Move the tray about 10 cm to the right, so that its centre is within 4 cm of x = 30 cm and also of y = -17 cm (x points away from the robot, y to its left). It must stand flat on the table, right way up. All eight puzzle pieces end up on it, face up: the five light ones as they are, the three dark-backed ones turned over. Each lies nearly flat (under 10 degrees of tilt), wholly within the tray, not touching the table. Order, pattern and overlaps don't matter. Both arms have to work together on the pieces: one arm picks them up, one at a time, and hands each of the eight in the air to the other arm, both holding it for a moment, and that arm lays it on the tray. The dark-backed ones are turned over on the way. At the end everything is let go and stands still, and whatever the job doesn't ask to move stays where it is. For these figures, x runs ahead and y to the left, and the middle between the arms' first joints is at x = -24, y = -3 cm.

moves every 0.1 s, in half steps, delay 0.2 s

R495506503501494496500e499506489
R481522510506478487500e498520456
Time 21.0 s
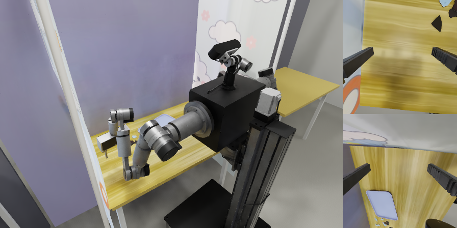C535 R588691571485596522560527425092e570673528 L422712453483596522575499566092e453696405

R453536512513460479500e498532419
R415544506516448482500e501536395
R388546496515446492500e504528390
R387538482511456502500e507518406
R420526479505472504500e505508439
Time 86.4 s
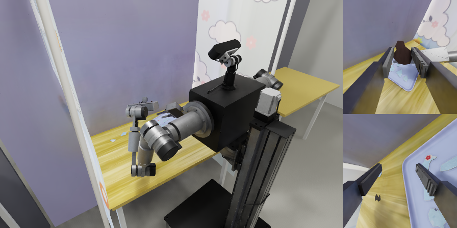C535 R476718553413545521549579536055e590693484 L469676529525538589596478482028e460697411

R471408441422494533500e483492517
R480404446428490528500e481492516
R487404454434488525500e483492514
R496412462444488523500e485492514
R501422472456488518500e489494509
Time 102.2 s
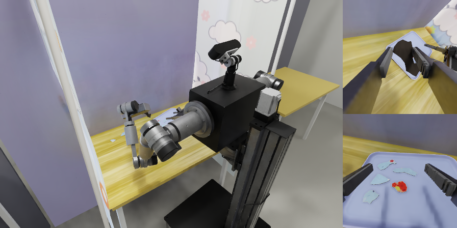C535 R497721558428546551558501581084e610700478 L459690530529552580592463491032e461694419

L541444483527522515500e493506478
L536454483524518512500e493506481
L526466488518514507500e495504485
L515482492509508505500e498502493
L507494498e500500497
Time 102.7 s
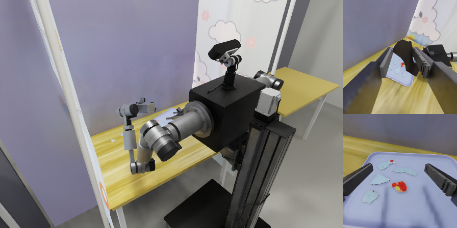C535 R497721558428546551558501581084e610700478 L469676526539537584592480466032e459695414

hold
hold
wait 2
R498502499493500502500e497500503
R493508496478504507500e489498506
R484512491460510516500e479496509
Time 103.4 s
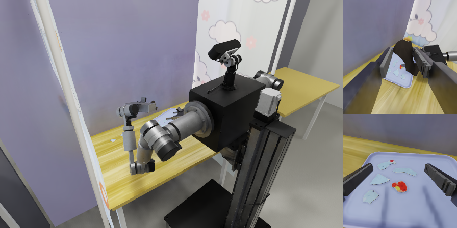C535 R497721558428547551558501581084e609700479 L470674526541535584591483463032e458695413

R476512482444514523500e473494513
R467506471428516528500e464492517
R456494459416516533500e457490519
R448474447409514535500e456486520
R443452438403512536500e452484522
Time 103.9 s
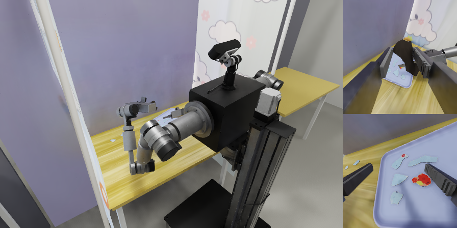C535 R490723552421554530560558555084e601698482 L470674526541535584591483463032e458695413

R442428432402508534500e452482522
R448406432405502534500e455480522
R458390435409496532500e457480519
R470384443417492529500e462480517
R479384451428488525500e467480514
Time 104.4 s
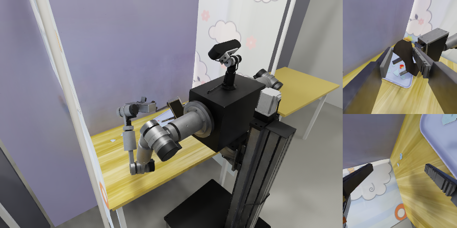C535 R477706536408538494539591485084e591694487 L470674526541535584591483463032e458695413

R491398461442488521500e474484512
R498422475460490516500e482488506
R500454484477494509500e489492504
R500484494492498503500e497498500
hold
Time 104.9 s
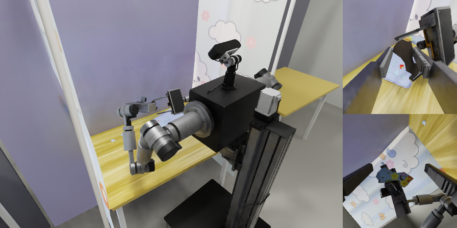C535 R474681525405510471526576441084e583690491 L470674526541535584591483463032e458695413

hold
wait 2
R497494492e498498496
R490482478e495492485
R488480477e493490484
R494490489e497496492
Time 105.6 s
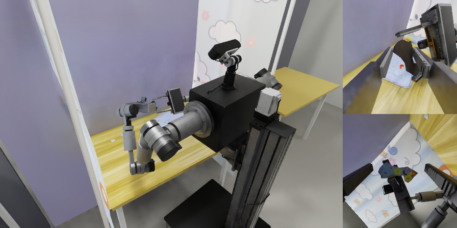C535 R473678523405508470526575439084e583689490 L470674526541535584591483463032e458695413

hold
hold
hold
hold
R500500500500500500474
R500500500500500500474
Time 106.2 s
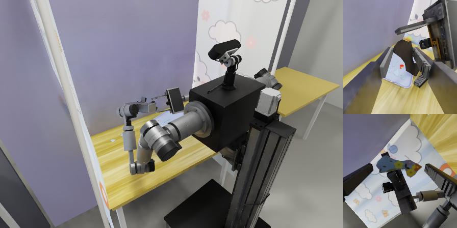C535 R472677521405508470526575439084e582688488 L470674526541535584591483463032e458695413

R500500500500500500484
R500500500500500500492
R500500500500500500492
R500500500500500500492
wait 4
L500500500500500500514
L500502500500500500514
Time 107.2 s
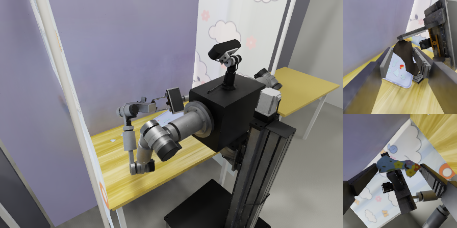C535 R472677521405508470526575439067e582688488 L470674526541535585591483463032e458695413

L500500500500500500507
hold
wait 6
R502510501504500498490e503502500
R503536508519504493490e510506498
R507566516537506487490e518512494
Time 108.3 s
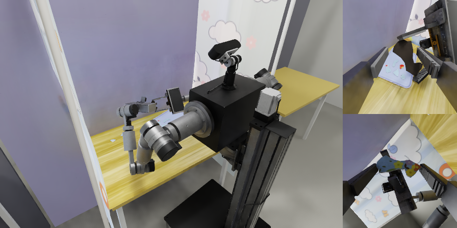C535 R472677521405509470526575439067e583689488 L470674526541535585591483463045e458695413

R515594526553506482490e525518495
R524614536566506475490e533522492
R537624545580504471490e542524488
R551620551588498468490e546524487
R562612556591492465490e549524486
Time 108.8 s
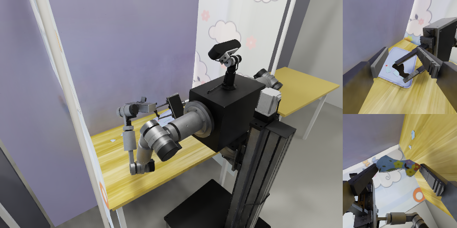C535 R475699528407535485537590478067e589692486 L470674526541535585591483463045e458695413

R570596560592486463490e550522485
R572578557592482463490e551520483
R569556551588478462490e554518483
R564536545581478464490e549514486
R555520534569478469490e546512484
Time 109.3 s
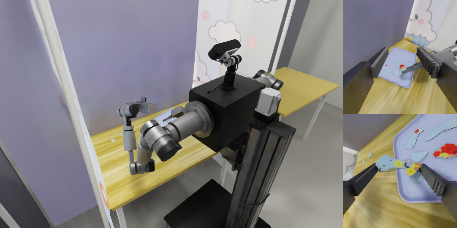C535 R492725543424561521561557555067e602698482 L470674526541535585591483463045e458695413

R543508527556482474490e536508489
R530502518541486480490e526506491
R516500509523490488490e514502496
R506498502508498497490e506502500
hold
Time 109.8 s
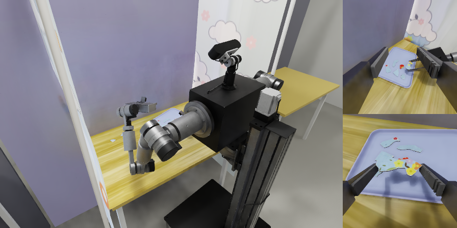C535 R504729551433561542556504583067e611701479 L470674526541535585591483463045e458695413

hold
hold
hold
L492508503497498500500e500500500
L471530515493494502500e496496505
L444558528486490507500e491490511
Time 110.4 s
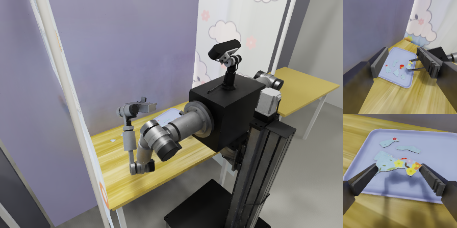C535 R504728551434561544556501583067e612701479 L470675526540535584591483463045e458695414

L419582536480486511500e486484517
L399600537477484515500e482480521
L389614528473484516500e480478523
L385622514469484518500e479476524
L387618500469484518500e479474524
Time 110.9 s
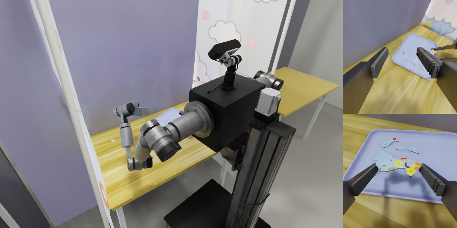C535 R504728551434561544556501583067e612701479 L448700534525556579597487478045e454691417

L395612487469488515500e480474523
L406600477470490514500e482476521
L421576475475492513500e486480517
L443554477484496510500e490484512
L469534484490498505500e495492506
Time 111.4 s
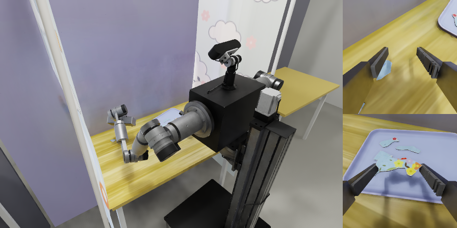C535 R504728551434561544556501583067e612701479 L423726531509577564599496491045e450686423

L488510495e497496503
hold
hold
hold
hold
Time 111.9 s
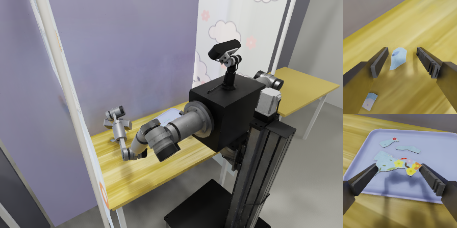C535 R504728551434561544556501583067e612701479 L417732529505581559600499492045e449684424

L497508497e500502497
L488520495e498504493
L488522495503500500500e498504493
L494512498e500504494
hold
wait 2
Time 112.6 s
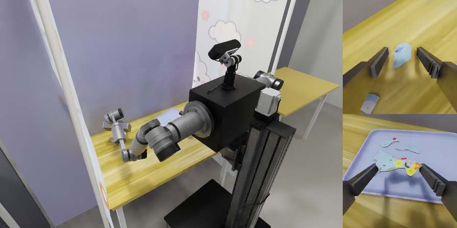C535 R504728551434561544556501583067e612701479 L415736528505580560600500492045e449685423

hold
R500512500 L501500498500500500487
R500524500 L501502498500500500487
R500526500 L500502500500500500493
R500522500
R500516500
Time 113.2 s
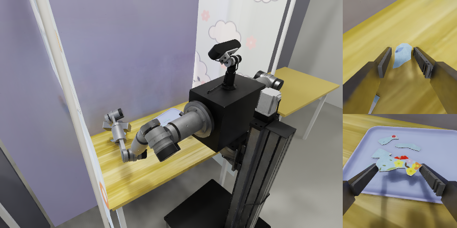C535 R505732551434561544556501583067e613701479 L415736528505580560600500492034e449685423

R500512500 L500506500
R500512500 L500510500
R500510500 L501512498
R500506500 L501512498
R500502500500500500514 L500508500500500500482
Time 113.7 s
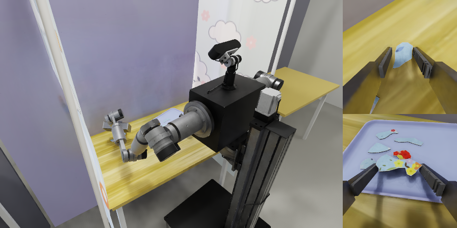C535 R505735552434561544556501583067e614702480 L415737528505580560600500492033e449685423

R500500500500500500512 L500502500500500500482
R500500500500500500506 L501502498500500500491
L500502500500500500495
L500500500498500499495
L500500500498500499495
